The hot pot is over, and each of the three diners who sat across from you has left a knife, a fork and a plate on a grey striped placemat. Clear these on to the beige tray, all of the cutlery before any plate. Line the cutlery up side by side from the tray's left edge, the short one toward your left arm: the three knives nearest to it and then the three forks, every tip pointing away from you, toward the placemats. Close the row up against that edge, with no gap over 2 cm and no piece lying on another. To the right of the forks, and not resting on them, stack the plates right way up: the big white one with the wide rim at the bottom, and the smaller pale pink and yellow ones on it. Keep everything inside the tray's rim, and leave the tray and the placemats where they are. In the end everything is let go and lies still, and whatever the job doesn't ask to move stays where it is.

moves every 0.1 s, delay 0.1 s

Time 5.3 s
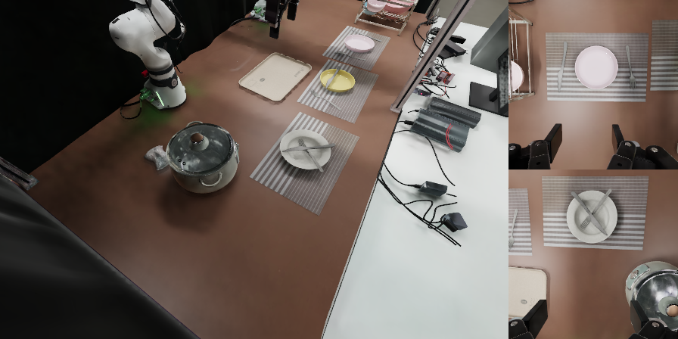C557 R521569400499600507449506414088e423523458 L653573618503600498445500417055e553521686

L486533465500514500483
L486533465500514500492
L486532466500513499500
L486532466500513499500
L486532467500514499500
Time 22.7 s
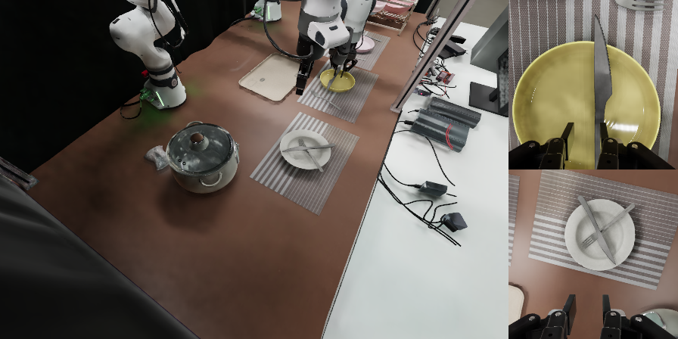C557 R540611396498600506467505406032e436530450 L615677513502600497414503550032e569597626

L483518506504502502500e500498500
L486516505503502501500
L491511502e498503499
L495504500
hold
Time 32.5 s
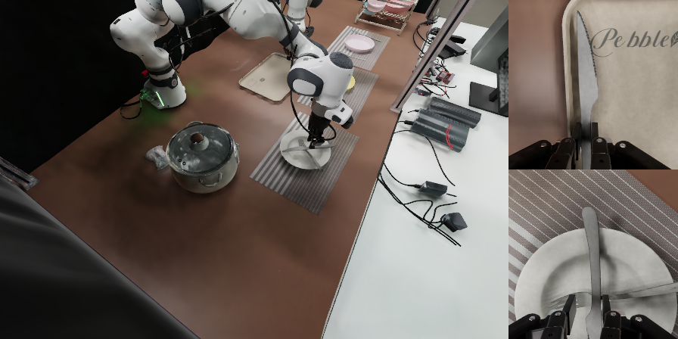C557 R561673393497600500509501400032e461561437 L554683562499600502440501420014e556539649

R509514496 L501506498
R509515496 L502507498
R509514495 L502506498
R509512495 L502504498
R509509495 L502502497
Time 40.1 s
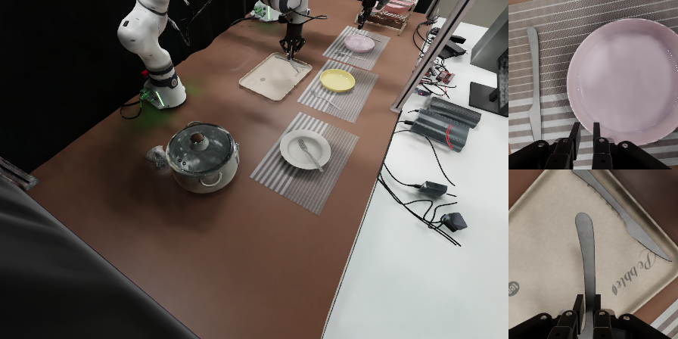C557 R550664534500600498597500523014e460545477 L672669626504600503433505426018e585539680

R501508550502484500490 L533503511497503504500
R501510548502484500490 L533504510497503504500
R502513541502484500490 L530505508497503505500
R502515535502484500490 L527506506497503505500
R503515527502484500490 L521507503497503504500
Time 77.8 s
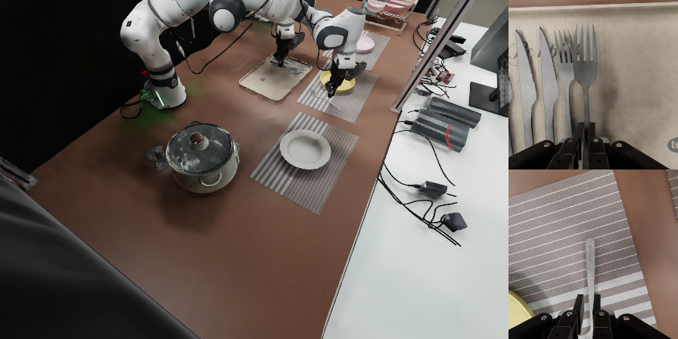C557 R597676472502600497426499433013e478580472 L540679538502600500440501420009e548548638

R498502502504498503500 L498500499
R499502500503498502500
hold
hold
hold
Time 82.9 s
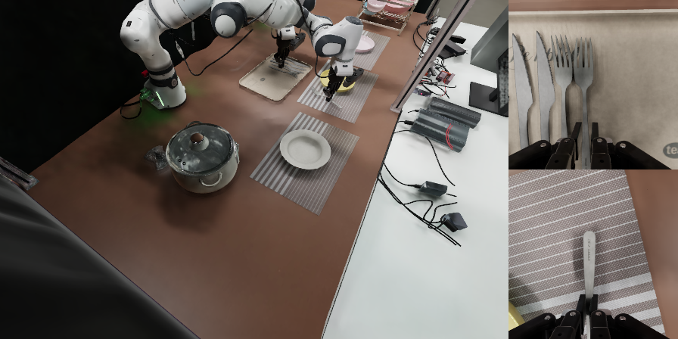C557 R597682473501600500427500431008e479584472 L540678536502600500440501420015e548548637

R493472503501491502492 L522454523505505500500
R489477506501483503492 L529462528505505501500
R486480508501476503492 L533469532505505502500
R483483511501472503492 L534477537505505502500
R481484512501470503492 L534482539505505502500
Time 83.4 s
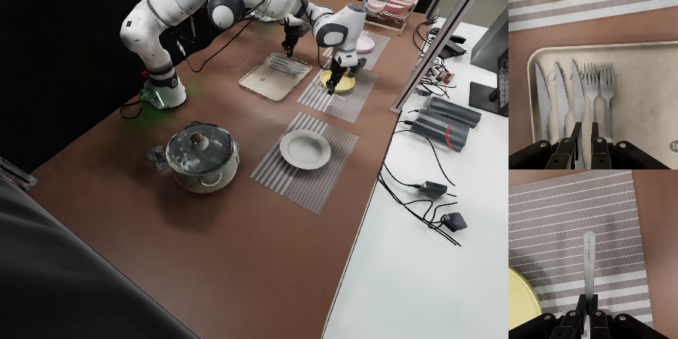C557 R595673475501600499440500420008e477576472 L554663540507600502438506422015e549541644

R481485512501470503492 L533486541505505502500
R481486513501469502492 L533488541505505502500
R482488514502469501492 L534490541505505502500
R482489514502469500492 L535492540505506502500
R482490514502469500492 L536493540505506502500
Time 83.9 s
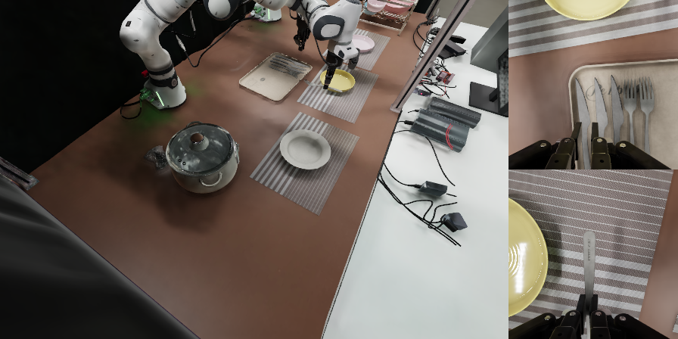C557 R589670481499600498472498404008e474568472 L569660549509599505435509425015e553537650

R482490514502469500492 L536494539505505501500
R482491514502470500492 L536495539505505501500
R482491515502470499492 L536495538505505501500
R483491515502470499492 L536495537504506501500
R483491515501469499492 L536494536504506500500
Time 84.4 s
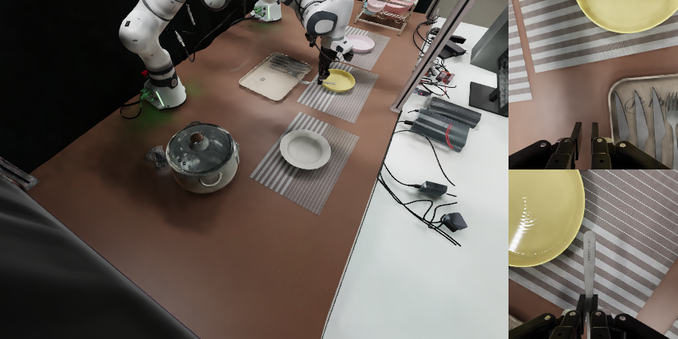C557 R583669487498600499504499400008e471561471 L584660557510599508433512427015e555535654

R483491515501469499492 L535494536504506500500
R483492516501470499492 L535494535504506499500
R483492516502470499492 L534495534504506499500
R483492516502470499492 L533495533504507499500
R484492516502470499492 L532496532503507499500
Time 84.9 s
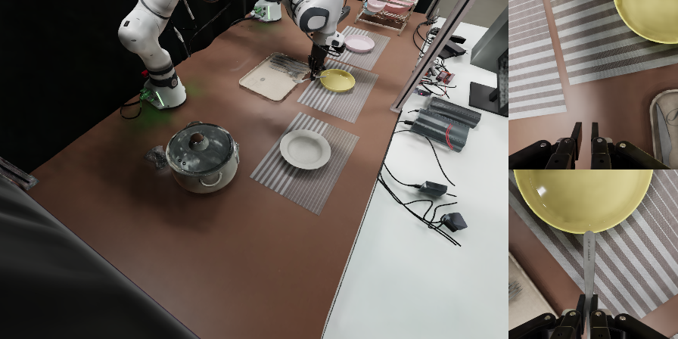C557 R574668495498600498539499408008e467555471 L599660566513599511431516430015e558534657

R484492516502470498492 L531496531503506500500
R484492517502470498492 L531496530503506500500
R484492517502470498492 L530496529503506500500
R484491518502470498492 L529496528502507499500
R485491518502470498492 L528496527502507499500
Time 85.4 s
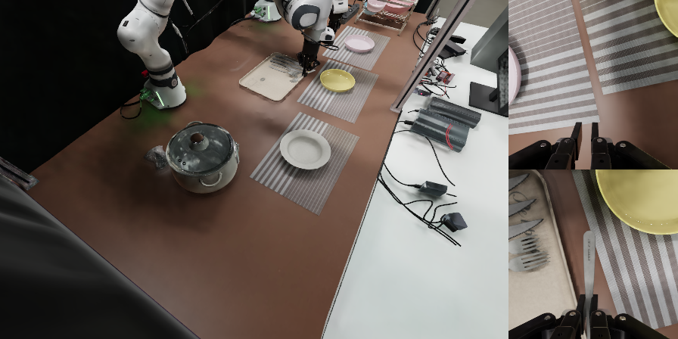C557 R565668502498600498569500427008e464550471 L613660574515598513429520433015e561534659

R485491519502470498492 L527497526502507499500
R485491519502470498492 L527497526502506500500
R485491520502470498492 L527498525502506500500
R486491521502470498492 L526499525502506500500
R486491521502471498492 L526501523502506499500
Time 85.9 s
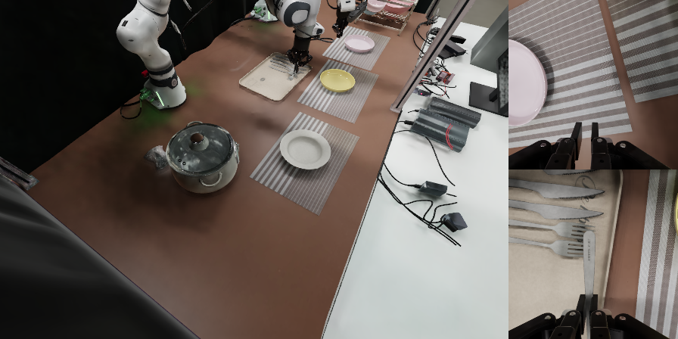C557 R556669511498600498590501456008e460545471 L626660581519597515427524436015e564534661

R486491522502471498492 L525503522502506499500
R486493522502471497492 L524506521502507500500
R486493523502471497492 L523508520502507500500
R486496524502471497492 L523511519502506500500
R486497524502470498492 L522513519502506500500
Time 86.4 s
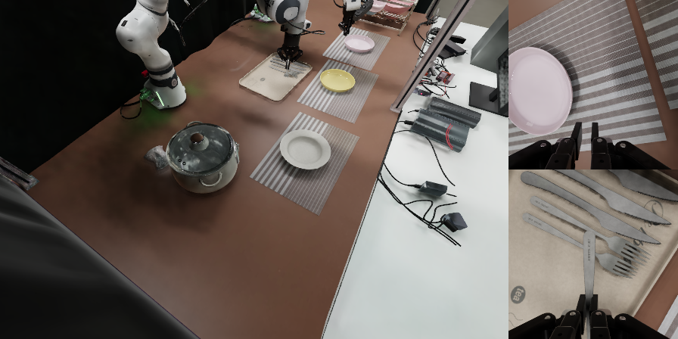C557 R545670521498600498599502490008e458542472 L637660587523596516425528440015e566534662

R489499522503470498492 L520516517502506500500
R493500520503471498492 L520518516502506501500
R499500516503471497492 L516520513502506501500
R503501513503471497492 L513520511502506500500
R508501511504471498492 L509519508502506500500
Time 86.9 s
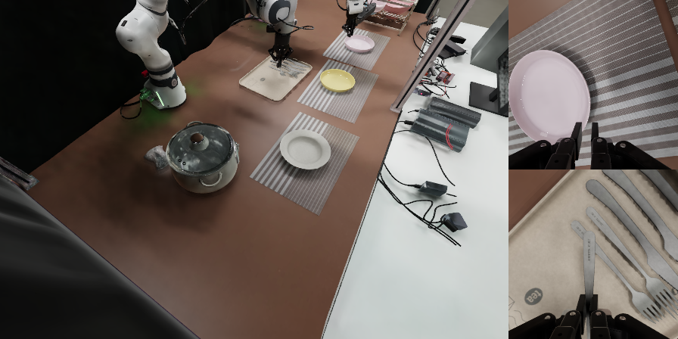C557 R535674528498600496596503526008e457541472 L645665592526595517424531443015e569536662

R511501510504471498492 L505517505502506500500
R515502509505471498492 L503515504502506500500
R516503509505472499492 L501513503502506499500
R518503509505472499492 L500512503502505499500
R519503509505472499492 L499512503502504499500
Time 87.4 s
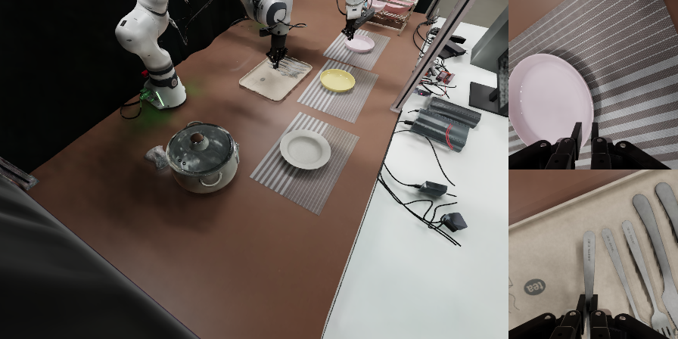C557 R532677530499600496579504561008e458542471 L647670593529594518421534449015e572539660

R520503509505474499492 L498512503502504499500
R520504508505476499492 L498512503502504499500
R521501508505484499492 L497510503
R522498507505490499492 L497507504
R523495507505495498492 L497504504
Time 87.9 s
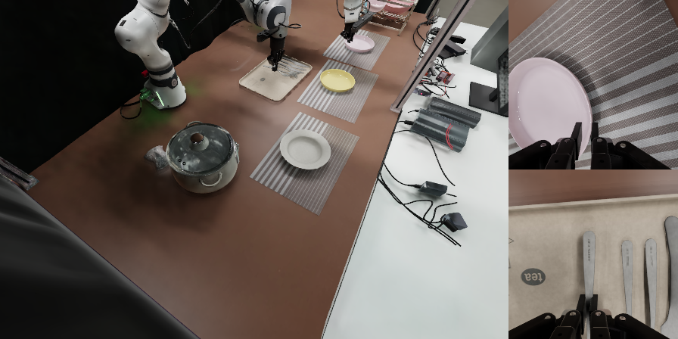C557 R531680530499600496562504579008e460544470 L647673593532593518420536453015e572540659

R524493507505497498492 L497502504
R524493507505498498492 L497502504
R524493507505498498492 L497502504
R522494506504499498492 L497502504
R517496505503500499492 L497502503
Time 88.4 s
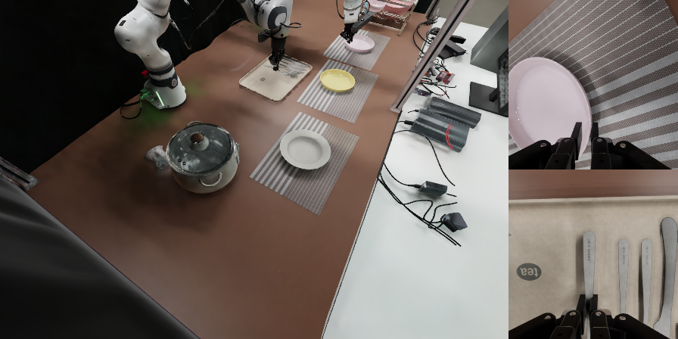C557 R533679531500600498559502581008e460545469 L647674593532593518420537453015e572540658

R510499504 L498501502
R504500503
hold
L500498501
R498499498 L500498501
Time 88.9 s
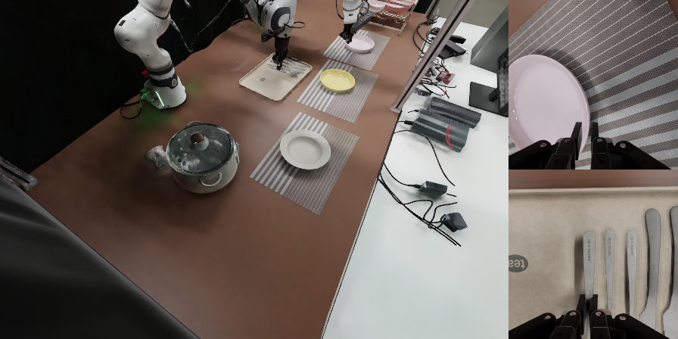C557 R537679532500600501559499581008e462547468 L647675594531593519419536454015e572540658

R498499498 L500498501
R498499498 L500498500
R498499498 L500498500
R498499498 L500498500
R498499498 L500498500
R498499498
R498499498
R498499498
R498499498
R499498498
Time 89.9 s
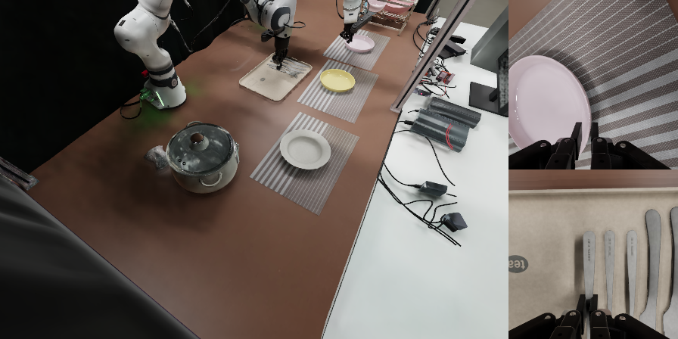C557 R537679532500600501559499581008e462547468 L647674594532593518419537453015e572540658

R499498498
R499498498
hold
hold
hold
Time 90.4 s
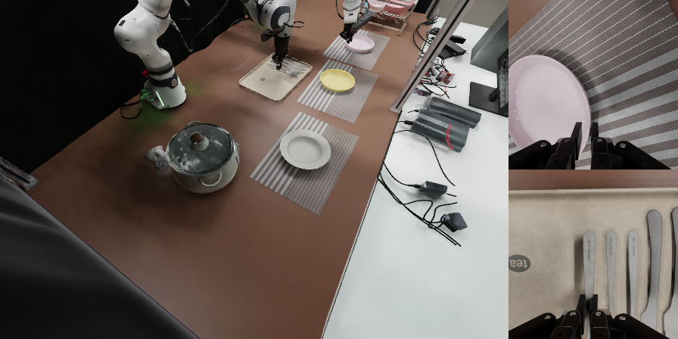C557 R537678532500600500559500581008e462547468 L647674594532593518419537453015e572540658

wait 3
R500503500
R499506500
R499508500
R499509501
R500510503
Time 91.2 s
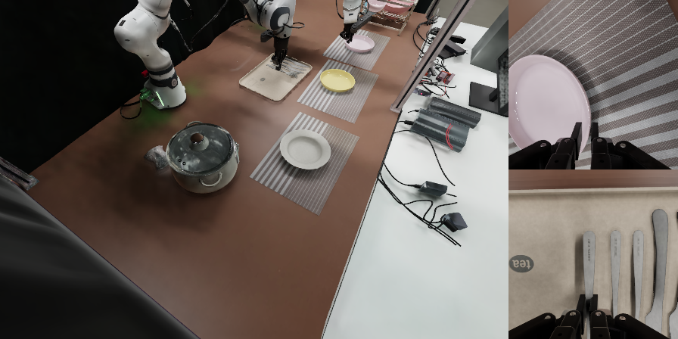C557 R536679531500600499559501581008e461547468 L647674594532593518419537453015e572540658

R501511504501499499492
R502512505
R503513506
R504514508
R505515509503501499492
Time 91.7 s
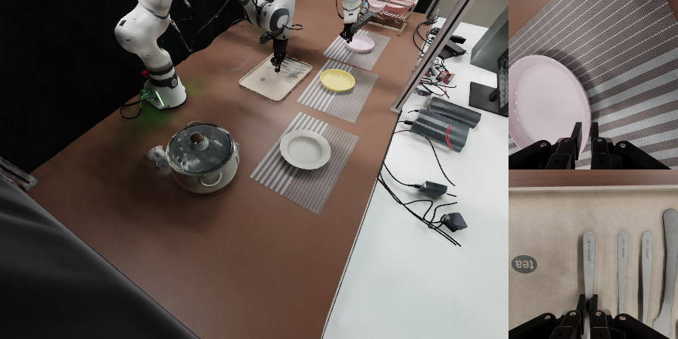C557 R535681530499600497558503582008e462547469 L647674594532593518419537454015e572540658

R505514510503501499492
R506511510503501499492
R507509510503501499492
R508508510504501498492
R508507510504501498492
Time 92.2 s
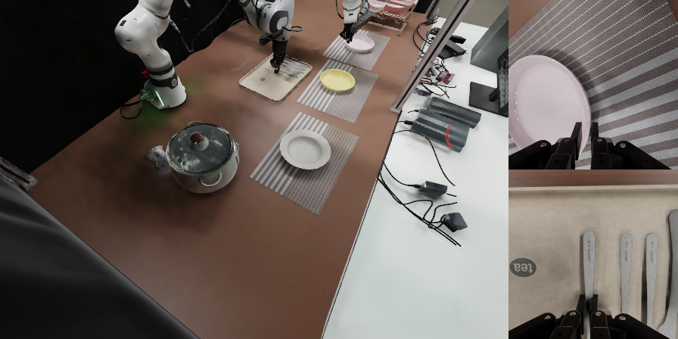C557 R534683530499600497558503582008e463548469 L647674594532593518419537454015e572540658

R508507509503501498492
R506507508
R505505506
R504503504
R502501502
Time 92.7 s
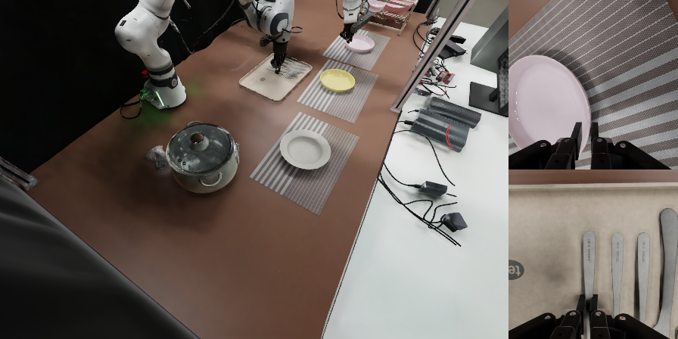C557 R536685532500600499558501581008e464550469 L647674594532593518419537454015e572540658

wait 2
R500498499
R499498498
R499499498
R499499498
R499499498
R499499498
R499499499
R499498499500499500514
R499498499500499500506
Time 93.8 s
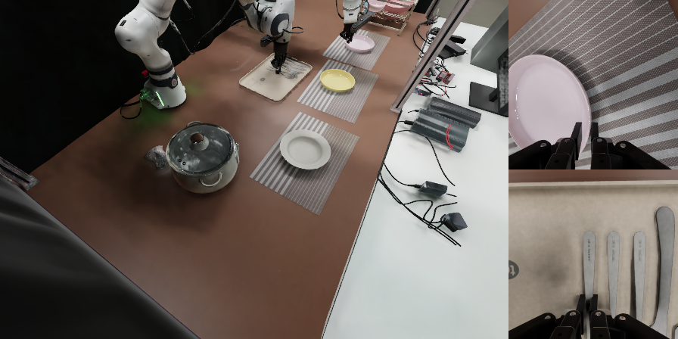C557 R536685532501600500558500581008e464550469 L647674594532593519419537454015e572540658

R499498499500499500506
R499498499
R499495499
R498493499
R498488499
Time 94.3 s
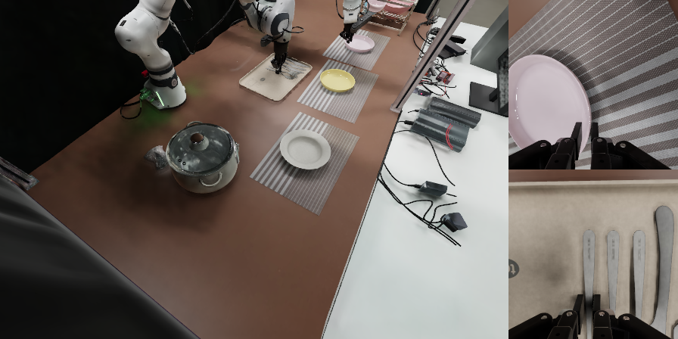C557 R537685532501600500558500581013e464550469 L647674594532593519419537454015e572540658

R497485499
R495477499501502501500
R493471498502505501500
R492463493504512500500
R492458489506518499500
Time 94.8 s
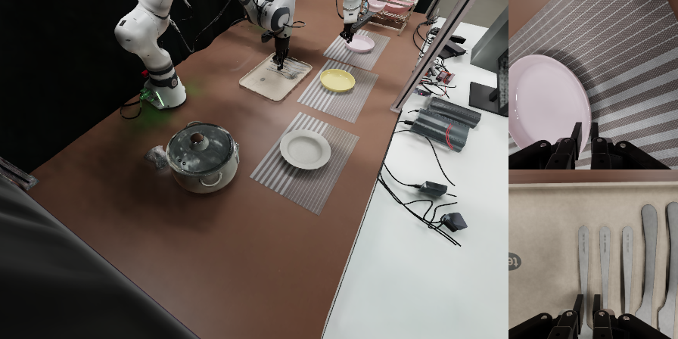C557 R539678533504600501560497580013e461547468 L647674594532593519419537454015e572540658

R493458480506522497500
R495461474507523496500
R496468467507524495500
R496473463507524494500
R497480460506524494500
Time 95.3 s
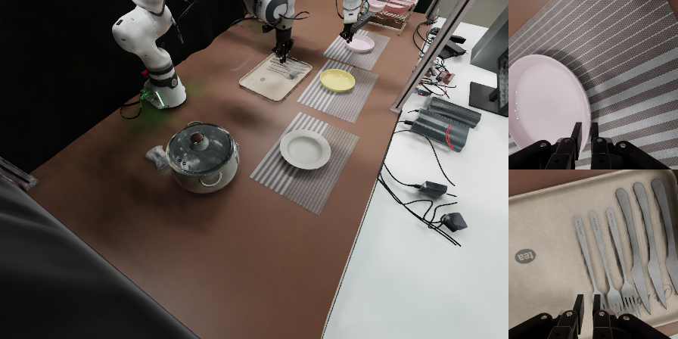C557 R541664525511599506578488562013e451537465 L647674594531593519419536454015e572540658

R498484459506524494500
R499487459506525493500
R500490458505525492500
R501493457504525492500
R501495456504525492500
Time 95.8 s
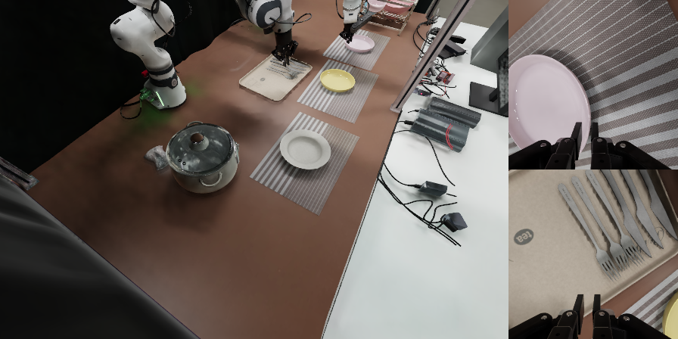C557 R543659507524597507591475533013e441530464 L647674594531593519419536454015e572540658

R503496456503524492500
R504497456503524491500
R505498457502524491500
R504499459501523491500
R505499460500523491500
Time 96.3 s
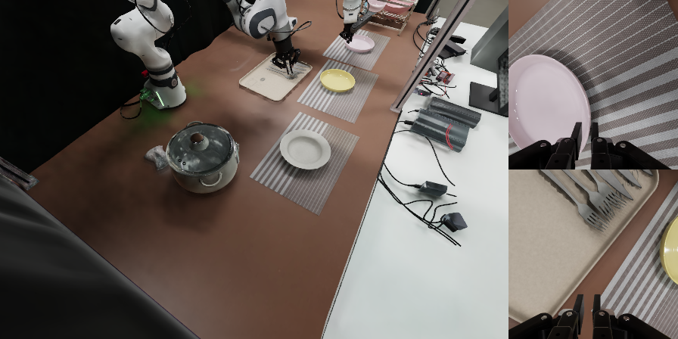C557 R546659491535594501593465507013e437528465 L647674594531593519419536454015e572540658

R505499461500523491500
R505499461500524491500
R506500460500524492500
R509501459499524492500
R512501459498523491500
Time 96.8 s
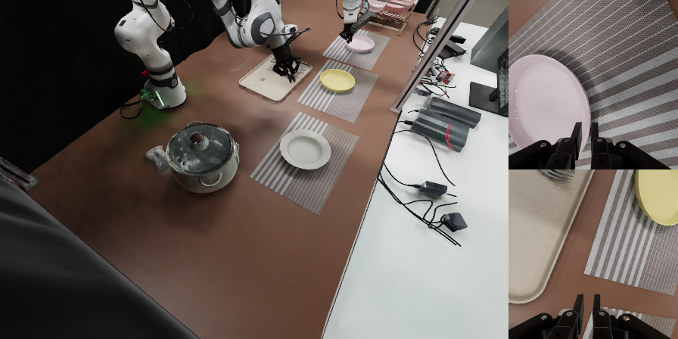C557 R548658474545589488587454480013e437527467 L647674594531593519419536454015e572540658

R513502458498523491500
R514505457497524492500
R515508455495524493500
R516511454494524493500
R516514454493524493500
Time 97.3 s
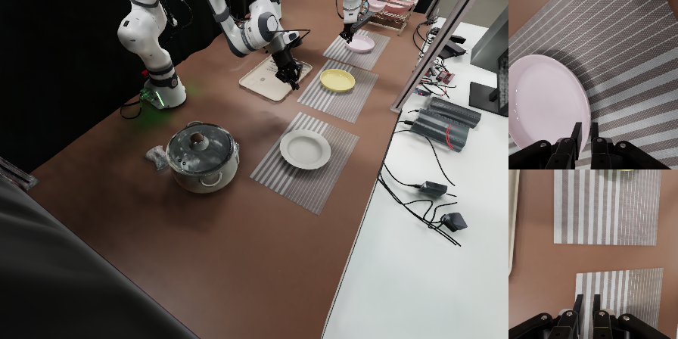C557 R550657458549583473572444458013e438528468 L647674594531593519419536454015e572540658

R516516454493524493500
R516519454493524494500
R516520455492524494500
R514522459491523495500
R513523465491523495500
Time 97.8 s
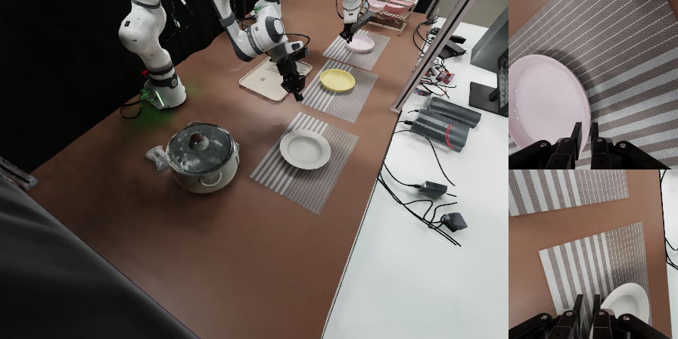C557 R553659441544576453551435443013e443531468 L647674594531593519419536454015e572540658

R511523472490523495500
R509522476490523495500
R507522482491524496500
R506522485491525497500
R504521488491525498500
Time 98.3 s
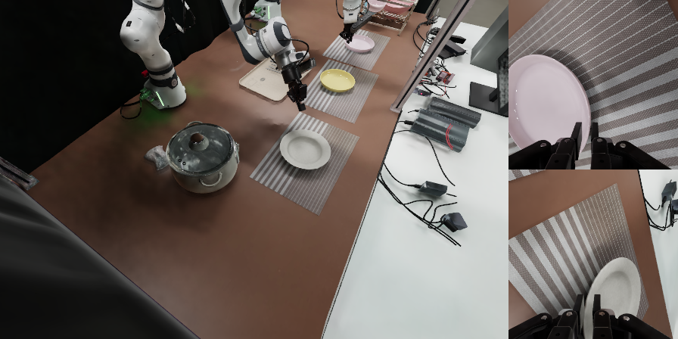C557 R555663431533567434529426439013e451536470 L647674594531593519419536454015e572540658

R503520491490525499500
R502521493490525499500
R501522495490525500500
R501523495491523501500
R500523495491522501500
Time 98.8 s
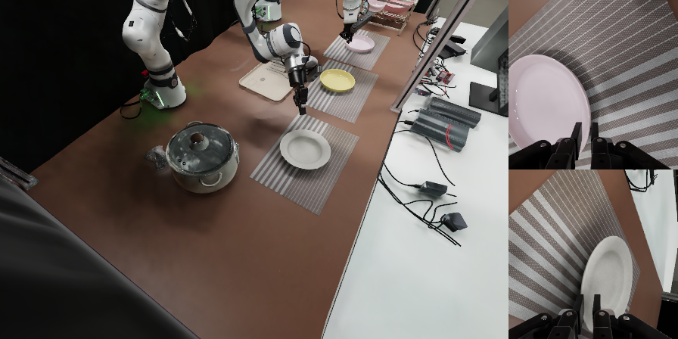C557 R555666428514558420509418443013e459544475 L647674594531593519419536454015e572540658

R500521496494516502500
R500519499496511502500
R498516500498507502500
R496513501499505502500
R494512501500504503500
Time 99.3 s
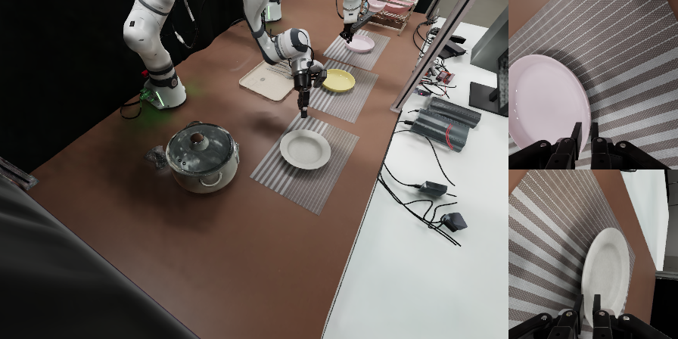C557 R557668426504553415500415447013e466552477 L647674594531593519419536454015e572540658

R493512502500504503500
R495511502500503503500
R497509501
R499505500
hold
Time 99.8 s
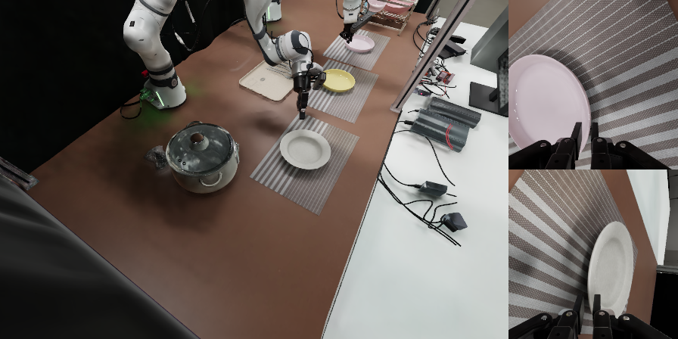C557 R555671427500552415500415448013e467554477 L647674594531593519419536454015e572540658

hold
R500498499
hold
hold
hold
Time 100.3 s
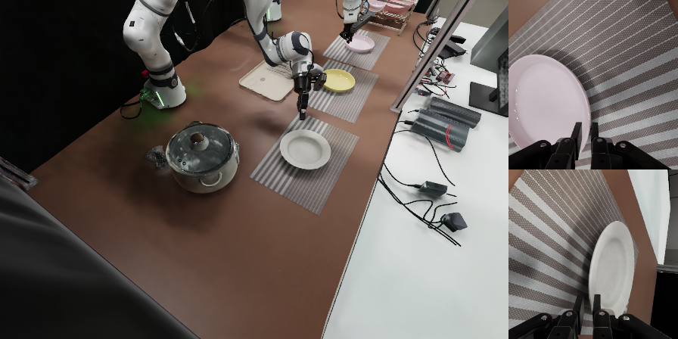C557 R556672427500553415500415447013e467555477 L647674594531593519419536454015e572540658

hold
hold
hold
hold
R499502494500500500512
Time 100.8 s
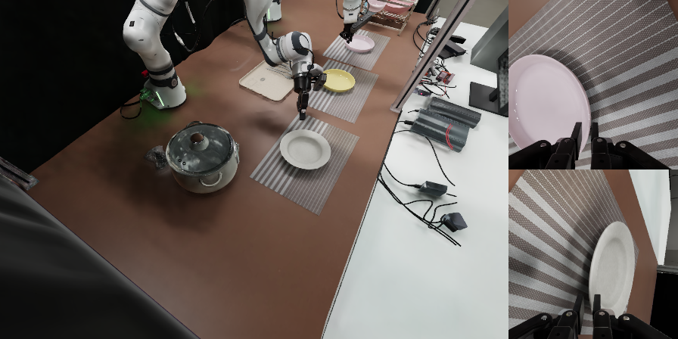C557 R556672427500553415501415447014e467555477 L647674594531593519419536454015e572540658

R499506487500500500512
R499510481500500500510
R500514477
R502517477
R505518479
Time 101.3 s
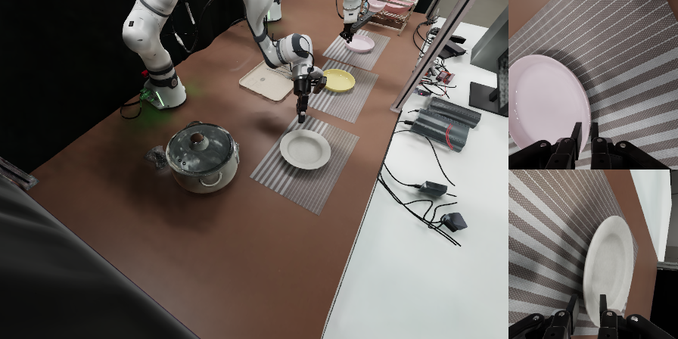C557 R554672422497553415500415447026e468555475 L647674594531593519419536454015e572540658

R507517482500497499500
R509515484499496498500
R511513486499496498500
R511512487499496498500
R511512488499496498500
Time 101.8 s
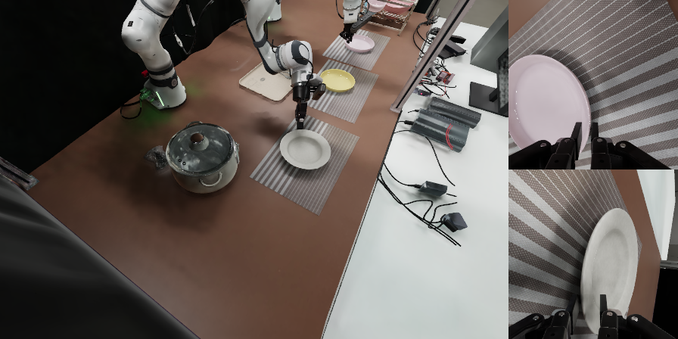C557 R553676416496553416500415447026e469557473 L647674594531593519419536454015e572540658

R511512488499496498500
R511512488499496498500
R511512488499497498500
R511511491499497498500
R511509493499497498500
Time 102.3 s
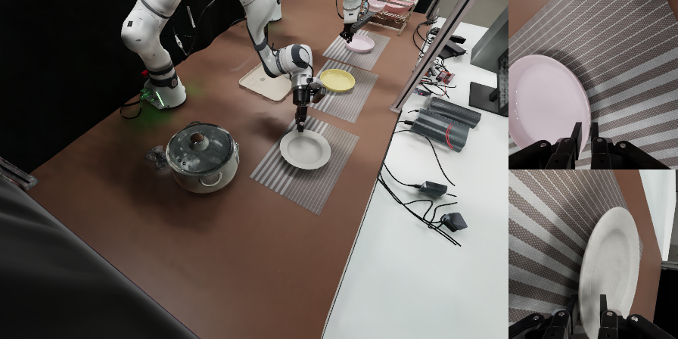C557 R553678413496553416501415447026e470558472 L647674594531593519419536454015e572540658

R511508496499496498500
R510507496499496498500
R510506496499496498500
R510506496499496498500
R508506497499497498500
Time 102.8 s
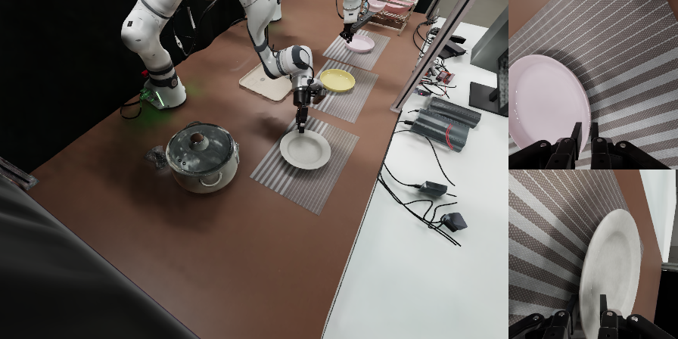C557 R554679412497553415501415447026e470559471 L647674594531593519419536454015e572540658

R505504498
R503502500
hold
R501499502
R500498502
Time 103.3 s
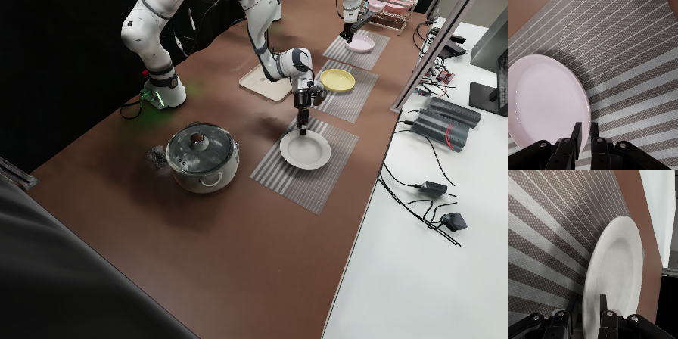C557 R556680412500553415501415447026e471560471 L647674594531593519419536454015e572540658

hold
hold
R498499499
R498499499
R498500499
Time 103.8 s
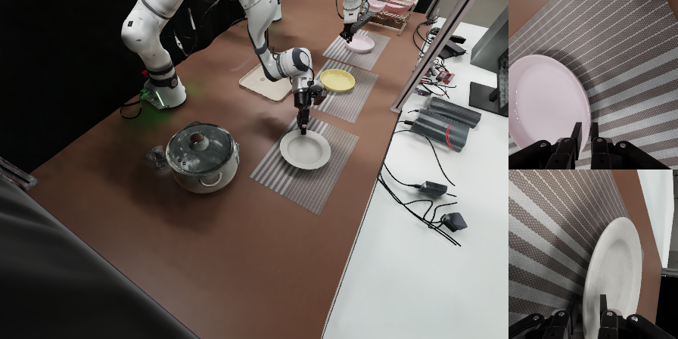C557 R556680412500553415501415447026e471560472 L647674594531593519419536454015e572540658

hold
hold
hold
R498500501500500500474
R498500501500500500474
R498500501500500500477
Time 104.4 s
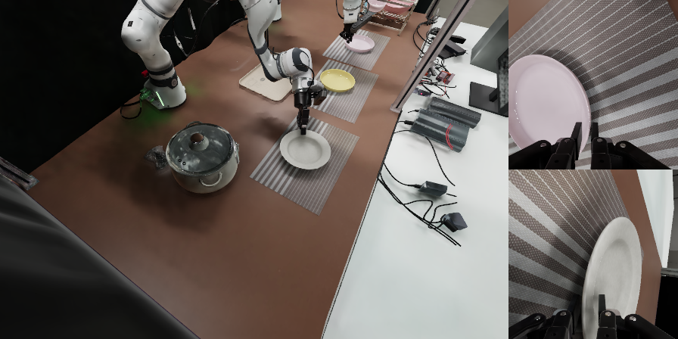C557 R556680412500553415501415447014e471560472 L647674594531593519419536454015e572540658

R498500501500500500486
R499499501500500500489
R499499501500500500489
R499499501500500500489
hold
R499496501
R499494501
R499487501
R499479501
R499469501
